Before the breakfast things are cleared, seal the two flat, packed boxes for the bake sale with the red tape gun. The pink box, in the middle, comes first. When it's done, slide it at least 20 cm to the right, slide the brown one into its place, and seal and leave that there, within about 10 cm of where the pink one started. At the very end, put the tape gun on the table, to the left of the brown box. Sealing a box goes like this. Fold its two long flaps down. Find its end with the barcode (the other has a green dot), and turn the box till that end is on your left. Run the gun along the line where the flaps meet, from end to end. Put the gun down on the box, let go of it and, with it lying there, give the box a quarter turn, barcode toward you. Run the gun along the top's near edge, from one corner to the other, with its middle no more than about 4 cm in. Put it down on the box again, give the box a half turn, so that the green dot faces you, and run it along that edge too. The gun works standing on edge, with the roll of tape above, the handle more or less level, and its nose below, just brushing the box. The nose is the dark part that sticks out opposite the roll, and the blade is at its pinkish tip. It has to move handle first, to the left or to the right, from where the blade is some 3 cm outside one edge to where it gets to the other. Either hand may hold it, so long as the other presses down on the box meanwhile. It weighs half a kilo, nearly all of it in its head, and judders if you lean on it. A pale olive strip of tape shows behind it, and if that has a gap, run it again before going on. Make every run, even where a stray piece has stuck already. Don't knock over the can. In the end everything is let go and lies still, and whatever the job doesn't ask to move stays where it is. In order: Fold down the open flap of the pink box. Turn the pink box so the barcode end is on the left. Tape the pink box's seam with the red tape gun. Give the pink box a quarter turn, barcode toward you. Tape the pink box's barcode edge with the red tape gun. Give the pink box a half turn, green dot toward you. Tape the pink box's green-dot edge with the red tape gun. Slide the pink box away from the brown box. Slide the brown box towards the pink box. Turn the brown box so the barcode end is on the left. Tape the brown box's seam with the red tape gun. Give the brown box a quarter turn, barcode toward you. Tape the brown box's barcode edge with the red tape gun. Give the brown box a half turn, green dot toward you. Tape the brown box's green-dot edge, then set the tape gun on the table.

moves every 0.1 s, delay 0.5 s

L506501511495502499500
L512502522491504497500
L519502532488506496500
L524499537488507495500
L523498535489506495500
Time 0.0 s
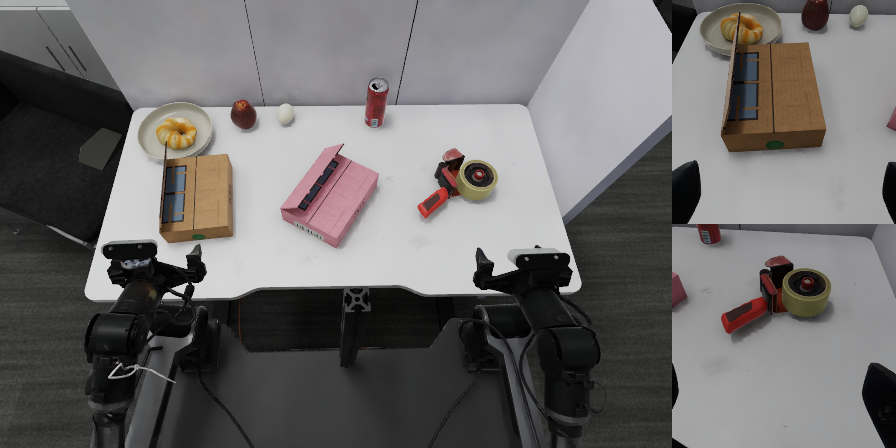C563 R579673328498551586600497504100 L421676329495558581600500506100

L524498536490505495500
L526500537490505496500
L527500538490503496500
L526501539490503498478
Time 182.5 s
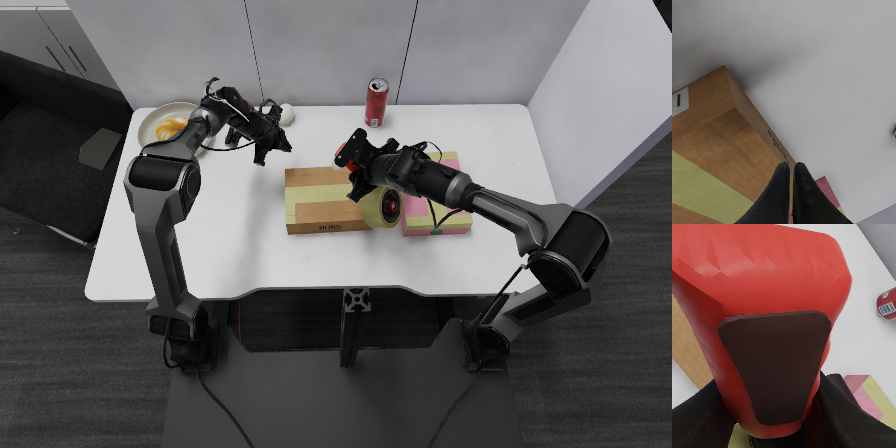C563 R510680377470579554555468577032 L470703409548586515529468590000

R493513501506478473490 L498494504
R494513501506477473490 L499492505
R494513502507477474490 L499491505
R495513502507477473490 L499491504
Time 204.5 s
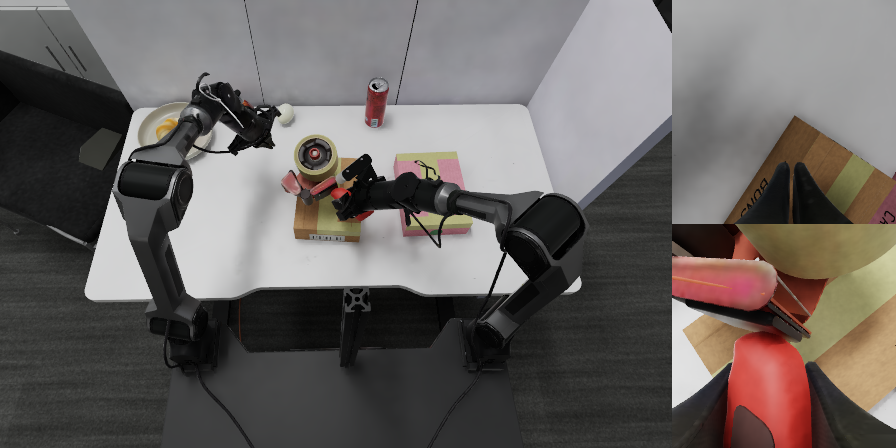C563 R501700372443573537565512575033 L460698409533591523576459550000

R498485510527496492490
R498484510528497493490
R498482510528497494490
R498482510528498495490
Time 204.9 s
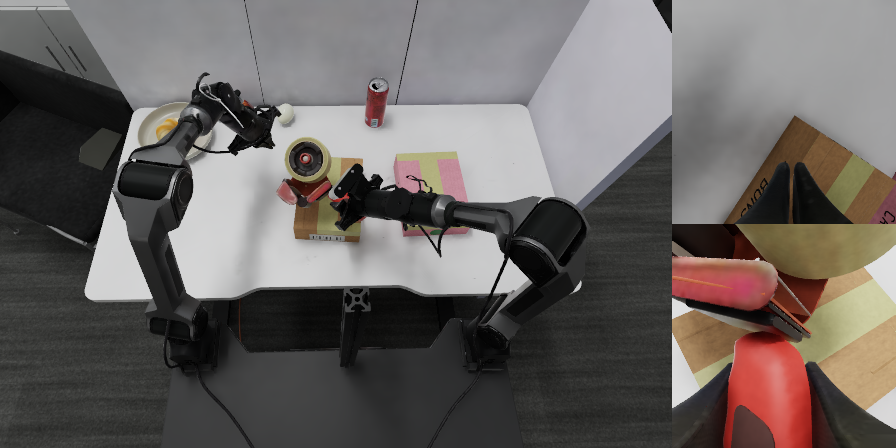C563 R500699371446569549557486581033 L460698409533591523576459550000

R496482509527497494490
R495483507527496493490
R495483506526494492490
R494483506525494491490
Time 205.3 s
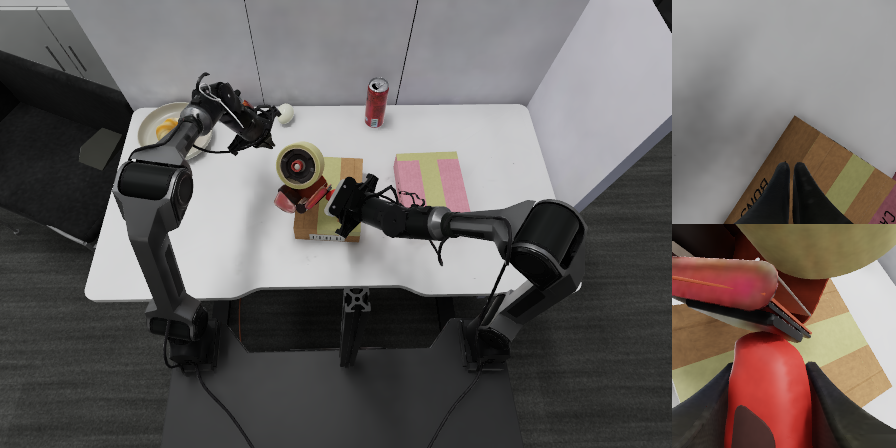C563 R499697371448560560546460579033 L460698409533591523576459550000

R493483506523493490490 L512505495498502502500
R493484506522492490490 L523511490496504505500
R494486506519493491490 L532516485495505507500
R494487506517494492490 L538519481494505507500
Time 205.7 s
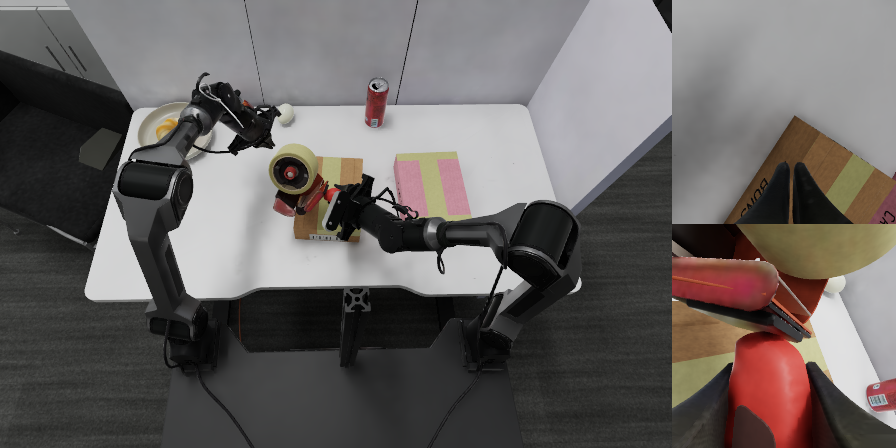C563 R498694371448549570535437570033 L460698409533591523576459550000

R494489506515495493490 L537518481494505507500
R495495506512497497490 L537518482494505508500
R495499507509499500490 L536517482495505508500
R496502507508500503490 L535517482495505508500
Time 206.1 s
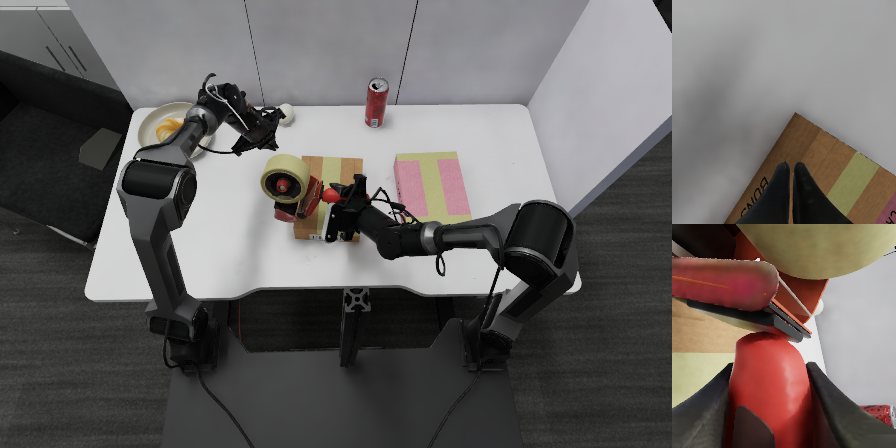C563 R497692371446543573515420558033 L463700408531593521579463549000

R497500506506501504490 L526512486496504506500
R498496506505501506490 L519515489497502504500
R498492506504502507490 L514516492498502503500
R498489506504502508490 L513517493499501503500
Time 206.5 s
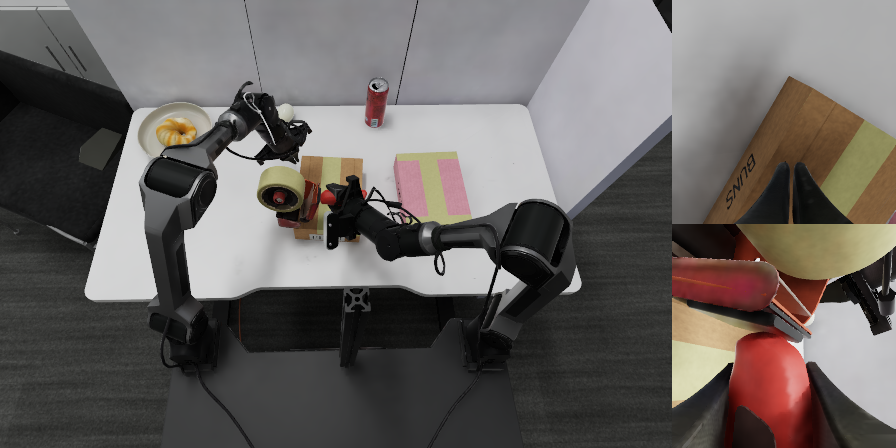C563 R496693371445542572499413550033 L476706403524596513585473545000

R498489506504503508490 L512516494
R498489506504503507490 L510511497500501502500
R498489506504503507490 L507510498
R499490506503502507490 L504510499
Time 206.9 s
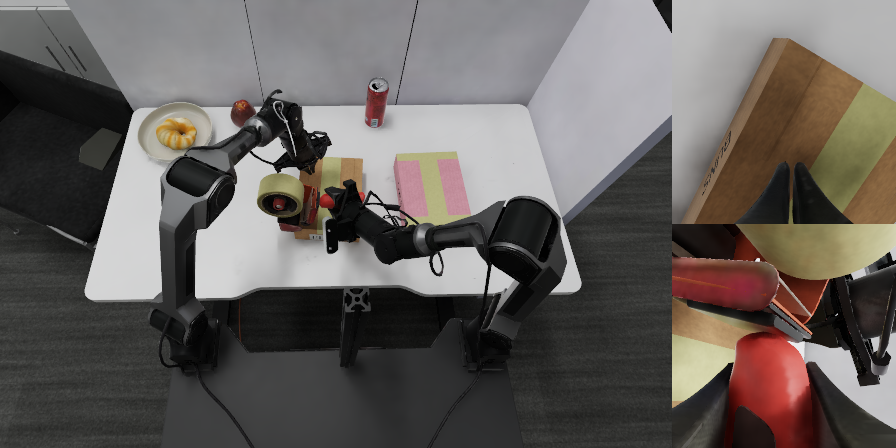C563 R495696371445542572495412547033 L484711398519598507588480542000

R499492504502502505490 L503509500
R499495502501501503490 L503509500
R500498501 L503511500
L503513500
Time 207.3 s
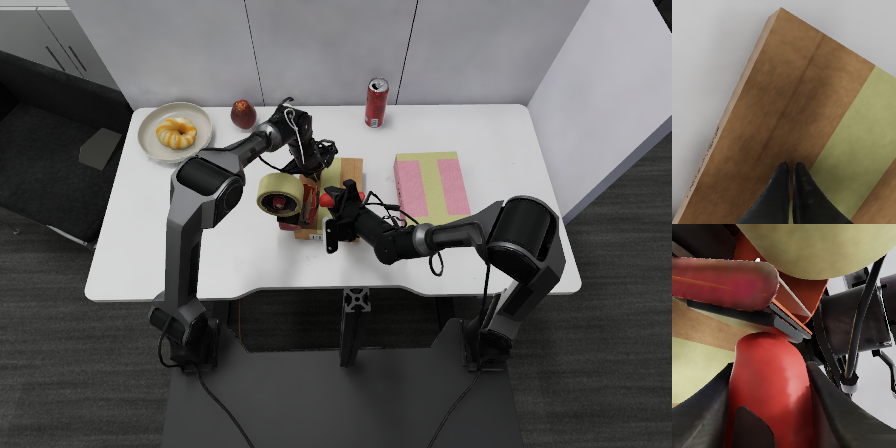C563 R495696372445540573496411546033 L487716396516599505589483541000

L502513498
L501512497
L501512497
L501512497
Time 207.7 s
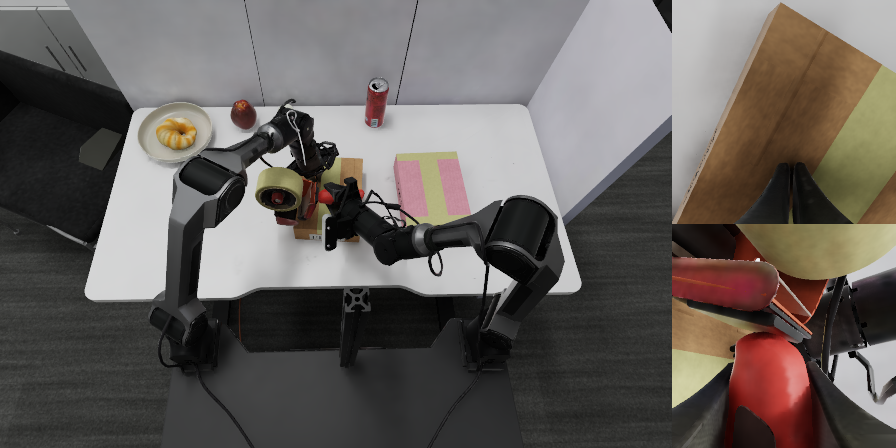C563 R494694372444536574501410544033 L487717397516599505590484541000

L501512497
L501512497
L501512497
L501511497
L501511497
L501511497
L501512497
